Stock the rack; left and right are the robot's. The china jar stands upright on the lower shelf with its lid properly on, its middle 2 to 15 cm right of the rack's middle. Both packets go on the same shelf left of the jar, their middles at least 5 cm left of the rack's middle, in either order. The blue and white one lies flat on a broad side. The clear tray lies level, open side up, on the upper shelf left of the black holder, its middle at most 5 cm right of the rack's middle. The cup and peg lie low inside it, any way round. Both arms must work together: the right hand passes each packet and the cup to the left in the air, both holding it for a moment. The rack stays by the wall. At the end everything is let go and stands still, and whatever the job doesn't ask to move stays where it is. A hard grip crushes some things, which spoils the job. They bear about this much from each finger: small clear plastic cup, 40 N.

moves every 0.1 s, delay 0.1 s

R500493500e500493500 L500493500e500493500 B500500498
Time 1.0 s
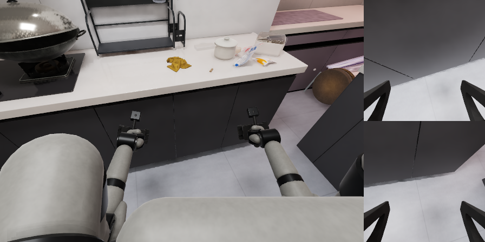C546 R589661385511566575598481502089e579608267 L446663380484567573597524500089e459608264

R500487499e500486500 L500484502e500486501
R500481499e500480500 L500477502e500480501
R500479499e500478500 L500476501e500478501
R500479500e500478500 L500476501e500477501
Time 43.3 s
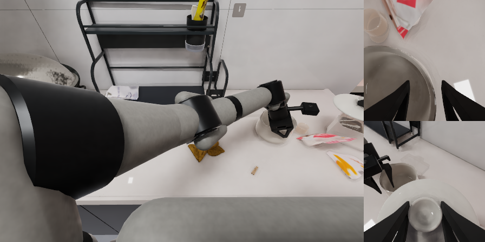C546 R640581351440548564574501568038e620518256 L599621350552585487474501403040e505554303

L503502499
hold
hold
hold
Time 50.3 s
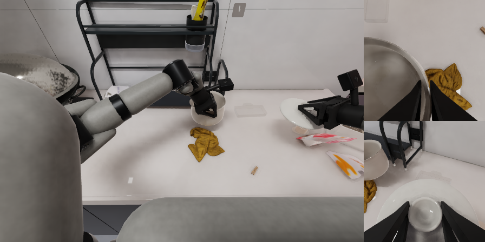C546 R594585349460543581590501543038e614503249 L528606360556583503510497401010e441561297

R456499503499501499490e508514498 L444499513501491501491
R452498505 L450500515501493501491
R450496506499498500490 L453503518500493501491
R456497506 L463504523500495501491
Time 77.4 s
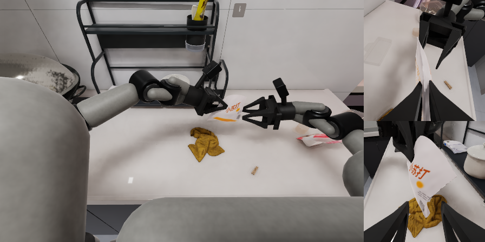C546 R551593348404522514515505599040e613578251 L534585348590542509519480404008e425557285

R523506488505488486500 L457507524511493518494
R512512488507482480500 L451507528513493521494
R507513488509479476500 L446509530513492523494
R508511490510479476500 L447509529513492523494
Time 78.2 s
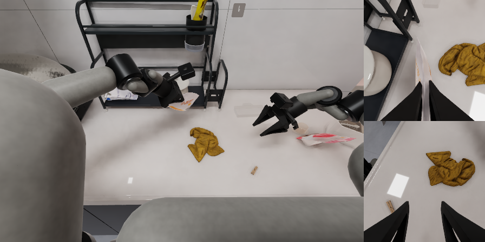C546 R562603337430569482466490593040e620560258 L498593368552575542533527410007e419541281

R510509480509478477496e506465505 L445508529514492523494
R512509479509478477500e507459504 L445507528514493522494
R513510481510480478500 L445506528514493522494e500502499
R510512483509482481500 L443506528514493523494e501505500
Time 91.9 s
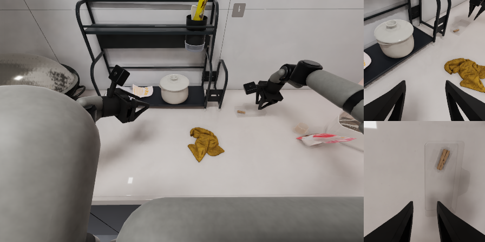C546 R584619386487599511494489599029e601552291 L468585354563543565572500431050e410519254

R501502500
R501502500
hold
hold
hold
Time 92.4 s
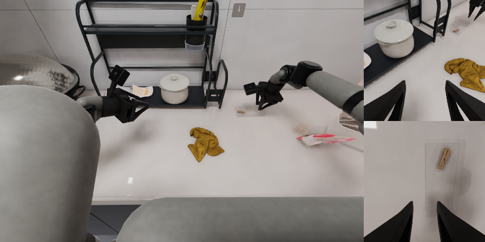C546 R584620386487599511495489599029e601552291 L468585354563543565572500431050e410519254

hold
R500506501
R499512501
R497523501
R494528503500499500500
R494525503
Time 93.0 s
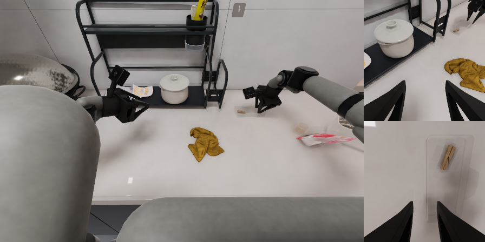C546 R585626387489599511495489599029e599555292 L468585354563543565572500431050e410519254

R493518503
R495511504
R496508504
R496506503
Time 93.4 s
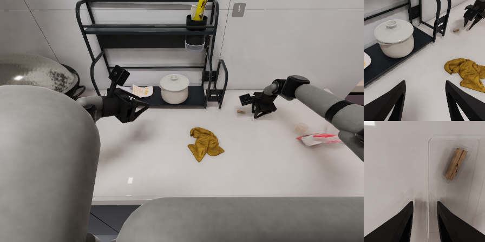C546 R584634387489599510494489599029e596558294 L468585354563543565572500431050e410519254

R496504502
R497500502
R498498502
R499498501
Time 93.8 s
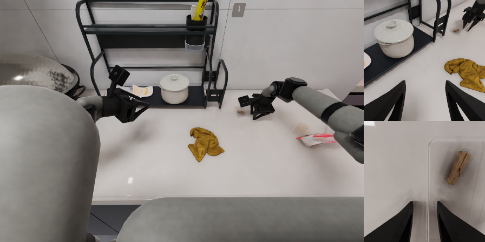C546 R584636388489599510494489599029e594559295 L468585354563543565572500431050e410519254

R499498501
R498498501
R499499501
R499499501
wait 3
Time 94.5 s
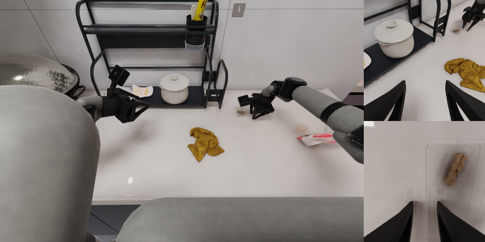C546 R583636388488599511494488599029e594559295 L468585354563543565572500431050e410519254

R500499500500500500489
R500499500500500500489
R500499500500500500475
R500499500500500500483
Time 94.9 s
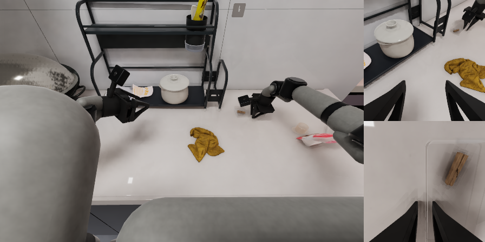C546 R583636388488599511494489599012e594559295 L468585354563543565572500431050e410519254

R500499500500500500495
hold
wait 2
R498491501 L504493497499502500500
R497483502 L509487493499504500500
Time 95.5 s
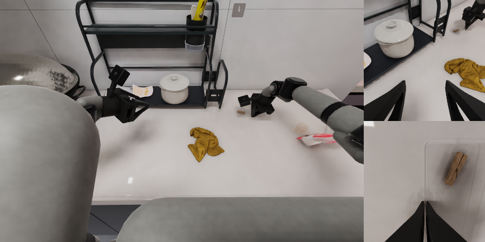C546 R583636388488599511494488599002e594559295 L468585354563543565572500430050e410518253

R490469500500496500499 L519473485498510502486
R488458499501492500499 L528461479498515503486
R481457491501483499499 L536457481498519503487
R478463482501476498499 L539463485497521504500
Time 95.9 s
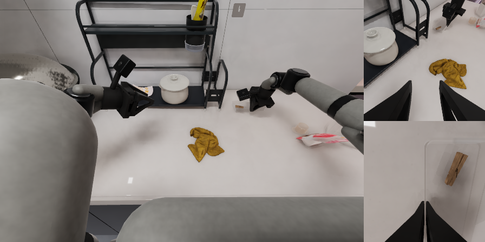C546 R578624388487598511485487598002e597555294 L477575348571546552560499420034e411513251

R474469475500472499499 L544478492496520503500
R475470475500472499499 L551487498497518501500
R476469476501472498499 L544501503498511500500
R473468476501471498499 L534510508500504500500e503523530
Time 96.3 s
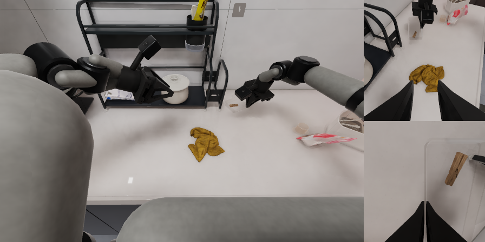C546 R567612379484598507449486585002e603549290 L494568345580552531538496407030e411516256

R472470474501471499499 L518508507e505509517
R472471473501472499499 L508501503
R472473471501472498499e501477499 L501494504
R472474471501472498499e499475501 L500499502
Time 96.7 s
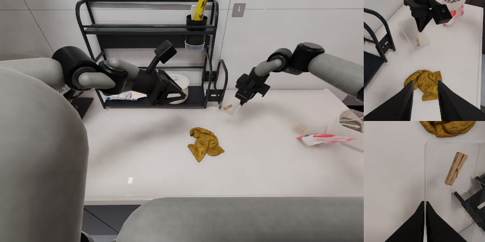C546 R556602369483599502419485557002e604543289 L500571346581551528536496407030e412522263

R471473471501472499499
R471472471502473499499
R469476468502472498499
R468480465501471499499e491477505
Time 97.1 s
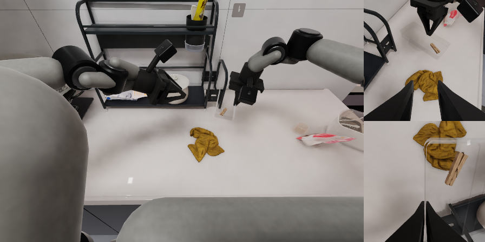C546 R545592358485599498404486522002e603536290 L500571347581551529536496407030e412521263

R467479466501471499499e488473507 Le503493500
R466474468502471500499 Le503492500
R470475473502475500499 L501495501
R473482473501478499499 L502495501
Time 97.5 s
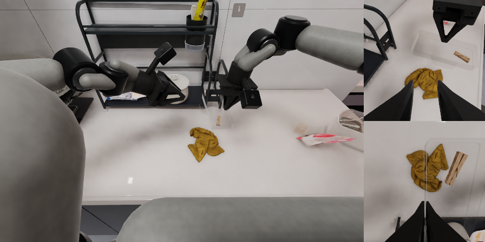C546 R532585345487599494402486483002e599529292 L500572347580552529537496407030e412520263

R481490480500485499499e487477504
R488492487500490499499e489475501
R496492498502496499499
R499495501
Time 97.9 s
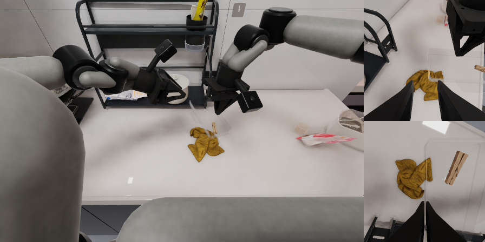C546 R526581337489599492408487464002e595523294 L500571347580552529536497407030e412520263

hold
hold
hold
hold
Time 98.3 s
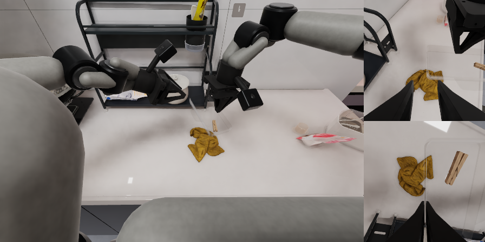C546 R526580337490599493408488464002e595522294 L500571347580552529536496407030e413520264

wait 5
L508501501
L515504503
L522508505
L522511506
L520511506
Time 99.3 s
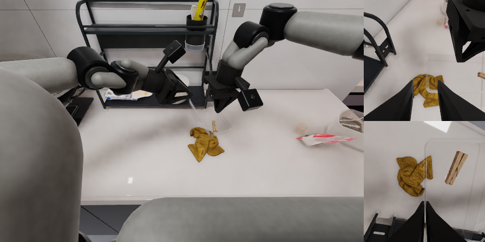C546 R525581337490599493408488463002e595522294 L507572349581551530536497407030e414524268

L516511505
L511510504
L509508503
L506507502
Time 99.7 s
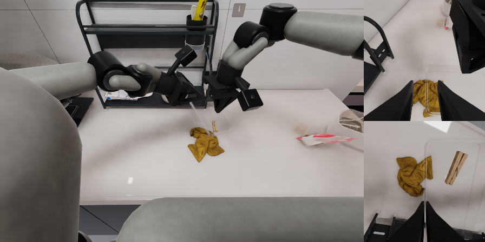C546 R525581337490599493408488463002e595522294 L513575351581551529536497407030e416529274

L503505502
L501504501
L499503500
L498503500
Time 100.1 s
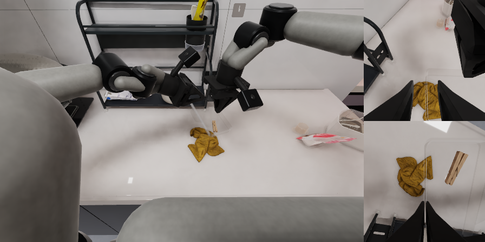C546 R525581337490599493408488463002e595522294 L515576351581551529535497407030e416530276

L498503500
L498503500
L498502500
L498502500
R500498500 L498501500
R500498500
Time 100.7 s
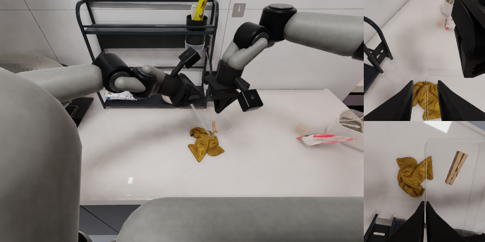C546 R526581337490599492408488463002e595522294 L515576351581551529536497407030e416531276

R500498500
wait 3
L499500500500500500488
L500500500500500500488
L499499501501500500476
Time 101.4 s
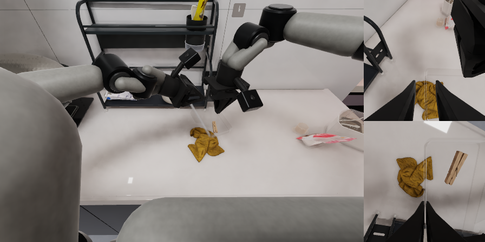C546 R525581337490599492408488464002e595523294 L515577351581551529536497407021e416531276

L499499502501500500483
L499499501500500500495
hold
hold
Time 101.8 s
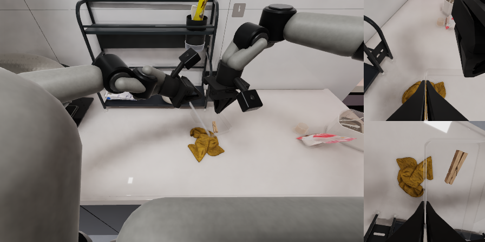C546 R525581337490599492408488464002e595522294 L515577351581551529536497407002e416531276

hold
R500499500500500500527
R500499500500500500527
R500499500500500500520 L501498499
L505496497
L504497498
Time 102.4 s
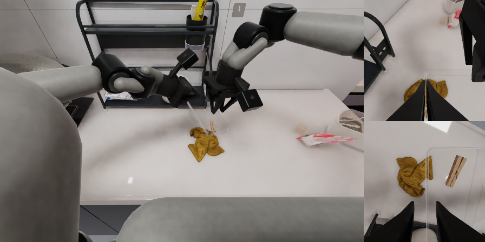C546 R525581337490599493408488463027e595522294 L513578352580552530537497407002e416531275

L504497498
L503497498
L503498499
L502498499
R501490501 L499497501
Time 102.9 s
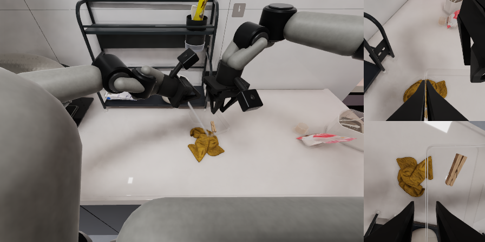C546 R525581337490599493408488463027e595522294 L514577352580552530537497407002e416531275

R502480502 L496497504500499500499
R510473505500505501500 L485491513500494500499
R517472506499510502500e503470484 L475486521499491499499
R529488508497519505500e515479476 L459478535500486500499
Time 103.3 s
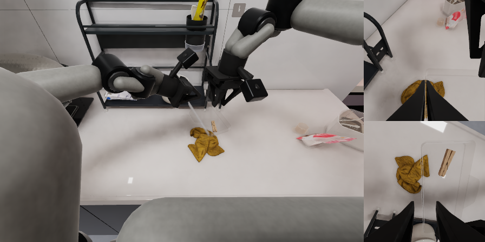C546 R526573337487599491407484466027e596518292 L512576352580551530538494408002e416530275

R535501509496526508500 L451474541499483500499
R539512508495530509500 L449472542499482500499
R540515506494530509500 L448471543500481500499
R538513506494530509500 L449471542500481500499
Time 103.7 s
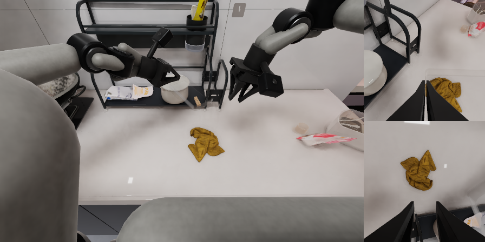C546 R538573340472596493404472501027e604513281 L495568367573552545557491418002e415525273

R538514505494530509500 L450470541499481500499
R537513505494529509500 L454468538500480499499
R537513505494529509500 L460466535500479499499
R537513506494529508500 L466465530500477499499
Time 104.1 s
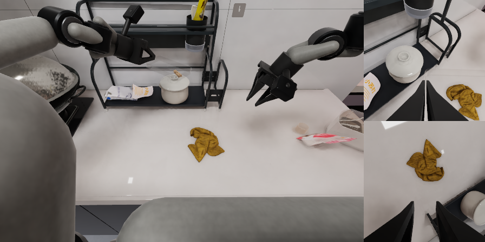C546 R552577343458591500417461541027e610513270 L475558382558553562577489437002e416521273

R536513505495529508500 L470461529501475499499
R535513506495529507500 L474459525502473500499e508496512
R535513505495530507500 L477458522502472500499
R535513506495530507500 L482463522502474499499
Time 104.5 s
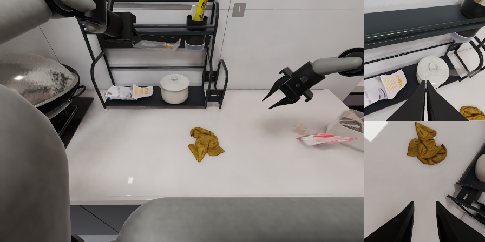C546 R566582346450586513446457572027e613511261 L463545392532553578594489469002e420518277

R535513506494531506500 L483467524501476499499
R536513506494531506500 L484464528503480501499e551440507
R534513506495531506500 L489450535507484502499e551459515
R535513506494531506500 L499462539507491501499
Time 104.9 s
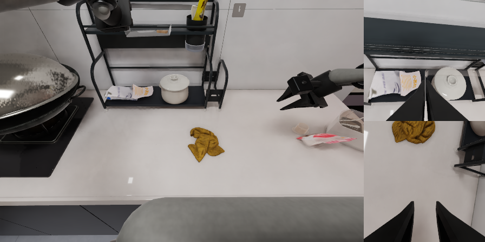C546 R579586350451582530486459590027e614510255 L454539401507555583599488499002e433504282

R534513505494530506500 L503488539503495500499
R535513506494530505500 L499510541
R536515506492530504500 L499513542
R535515506491528503505 L503513536e552512533
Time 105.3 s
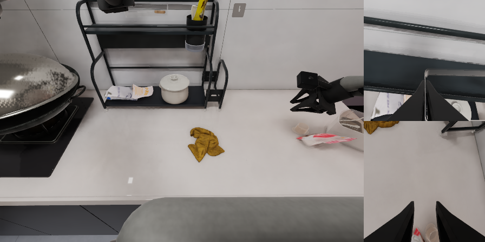C546 R592590353460581542529467590027e614510253 L451533417500550586599489507002e448503293

R536514507491528502505 L507516529e561509529
R532514508490527502511 L509519519
R531511510489527502509 L511526512
R532511511488527502514 L506524507
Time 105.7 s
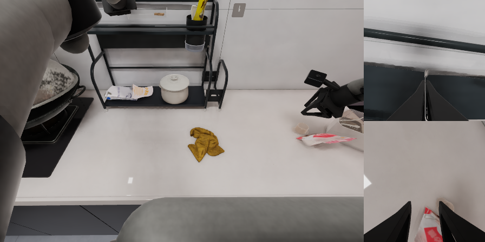C546 R607596356475586544564481575036e614512256 L451538428500550587599489506002e465508303

R531513510487527501510e501516526 L499519503
R530514510486527501514e500520530 L499508501
R528518508485527502510
R528523506484525502514
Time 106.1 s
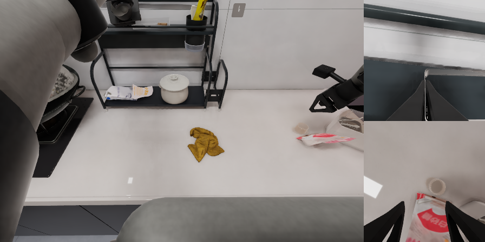C546 R620597361488592538586491550051e614516264 L452546429501552586599488506002e465511304

R523521509486523502509
R510527512491514502506
R501538510495507501500 Le506498501
R496538505496502501500 Le506498501
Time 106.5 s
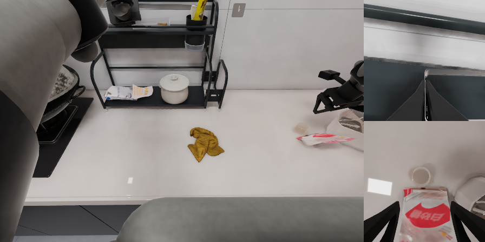C546 R632607364496597523598499520064e609526280 L452546429501551586599488506002e465511304

R496530503
R498512504
R499502503
hold
